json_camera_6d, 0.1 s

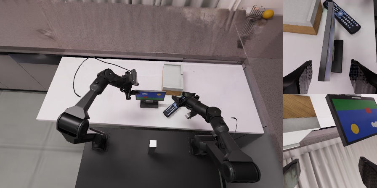R 213 11 861, -55 -40 73, -83 24 -50, 79. L -24 -28 841, 64 25 72, 6 93 -37, 51. Camera 947, 0 -48 -88
{"right": {"position": [0.213, 0.011, 0.861], "rotation": [-0.030, 0.884, 0.466, -0.832, 0.236, -0.502], "gripper": 0.079}, "left": {"position": [-0.024, -0.028, 0.841], "rotation": [0.762, -0.285, -0.581, 0.060, 0.925, -0.374], "gripper": 0.051}}

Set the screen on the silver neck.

{"done": true}
